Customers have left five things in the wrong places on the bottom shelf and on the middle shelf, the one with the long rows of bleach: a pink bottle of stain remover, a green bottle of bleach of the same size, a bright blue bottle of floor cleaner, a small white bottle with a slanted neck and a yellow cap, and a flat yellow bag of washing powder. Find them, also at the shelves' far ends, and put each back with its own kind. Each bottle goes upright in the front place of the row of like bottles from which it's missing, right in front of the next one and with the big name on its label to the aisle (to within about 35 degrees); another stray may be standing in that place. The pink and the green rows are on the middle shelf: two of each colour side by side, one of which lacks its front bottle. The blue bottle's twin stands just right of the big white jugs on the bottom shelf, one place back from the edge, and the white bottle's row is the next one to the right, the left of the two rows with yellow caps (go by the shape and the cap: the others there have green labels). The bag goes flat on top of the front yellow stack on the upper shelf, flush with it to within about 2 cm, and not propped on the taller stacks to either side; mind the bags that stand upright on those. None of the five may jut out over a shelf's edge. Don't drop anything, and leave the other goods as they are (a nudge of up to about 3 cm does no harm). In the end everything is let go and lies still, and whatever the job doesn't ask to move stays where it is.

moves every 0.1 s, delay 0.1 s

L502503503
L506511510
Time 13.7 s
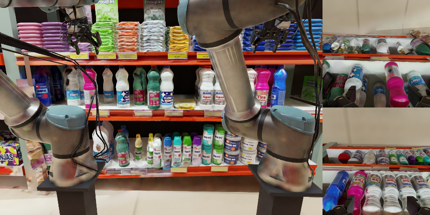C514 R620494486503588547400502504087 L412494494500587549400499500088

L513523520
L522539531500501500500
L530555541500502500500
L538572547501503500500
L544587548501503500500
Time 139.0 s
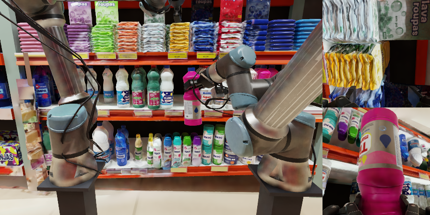C514 R534532468460544581411501455063 L524443511519524595505403524087

R500503499
hold
hold
hold
R501500502
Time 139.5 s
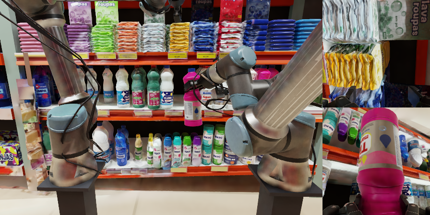C514 R534533468460544580411501455063 L524443511519524595505403524087

R504501508499501500490
R510502517498502499490
R517505528497504498490
R527506540497505496490
R537507550496506496490
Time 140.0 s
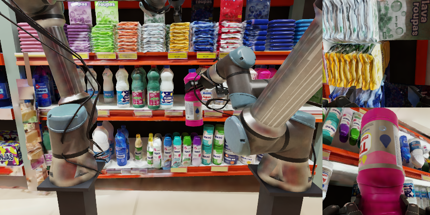C514 R536534473462546580410501457063 L524443511519524595505403524087

R548508559496507496490
R561509565496508496490
R574508569496509497490
R588508571496510498490
R601506569496511499490
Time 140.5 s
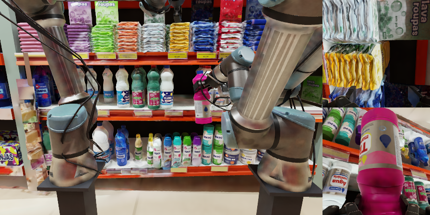C514 R553537491471551581407503464063 L524443511519524595505403524087

R614504565498512500490
R591502548499510501490
R600500542500510502490
R609498535502511503490
R625495530503513503490
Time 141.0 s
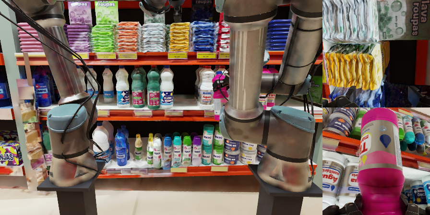C514 R583539508480553582403502475063 L524443511519524595505403524087

R602495521503510502490
R610492514505511502490
R616490506506512502490
R627488498508513502490
R601490495507511502490
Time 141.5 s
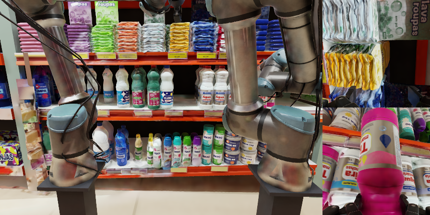C514 R617537514489549587401501487063 L524443511519524595505403524087

R603488488508511501490
R601487481508511501490
R603486474509512500490
R600485470509512499490
R590486468509511499490
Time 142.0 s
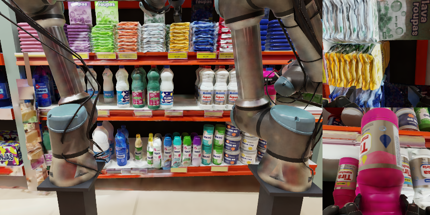C514 R649534510499541591400500499063 L524443511519524595505403524087

R574488471508510499490
R554490477506507499490
R534493484504505499490
R520495491502503500490
R510497495
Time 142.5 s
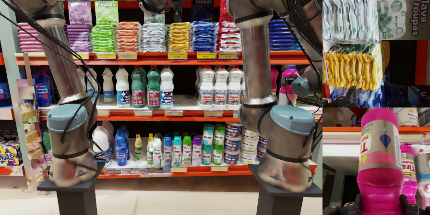C514 R667531503507535593400501507063 L524443511519524595505403524087

R505498498
R502498499
hold
hold
hold
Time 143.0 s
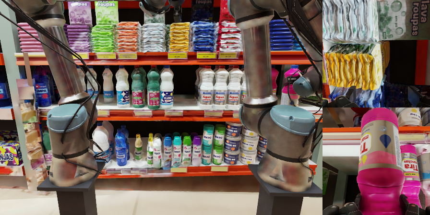C514 R668531502508535593400501508063 L524443511519524595505403524087

hold
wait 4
R500501504
R500501508
R501501513
R501501518
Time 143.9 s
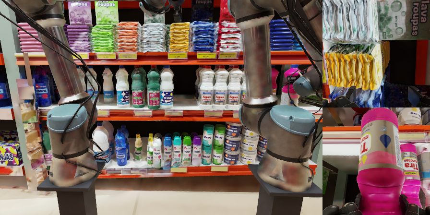C514 R668530503508535594400501508063 L524443511519524595505403524087

R502500521
R502500522499500500490
R502500523
R502500524
R501500524
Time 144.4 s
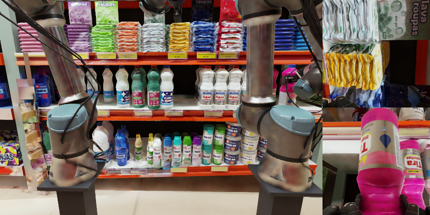C514 R669530510508535593400501508063 L524443511519524595505403524087

R501500523
R501501519
R501501517
R501501516
R501501515
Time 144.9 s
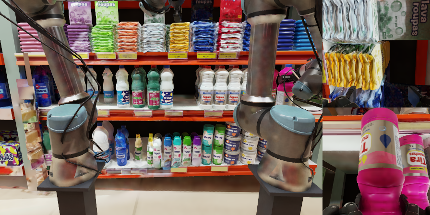C514 R669530516508535593400501508063 L524443511519524595505403524087

R501501512
R501501511
R500502511
R500502511
R500502510
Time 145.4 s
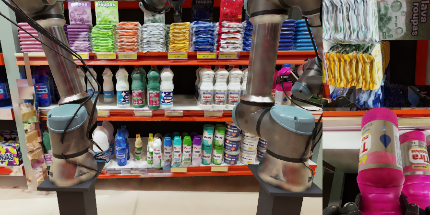C514 R669530519508535593400501508063 L524443511519524595505403524087

R500502509
R501502508
R501501508
R501501507
R500501507
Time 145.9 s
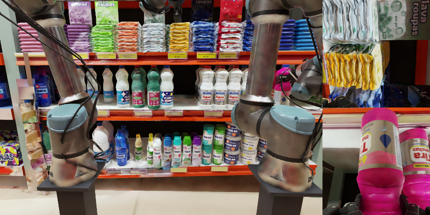C514 R669530522508535593400501508063 L524443511519524595505403524087

R500501506
R500501506
R500501506
R500501505
R501502505
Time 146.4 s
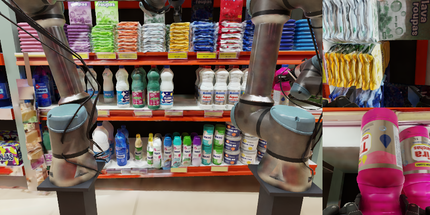C514 R669530524508535593400501508063 L524443511519524595505403524087

R501502504
R501501504
R500501504
R500501505
R500501505
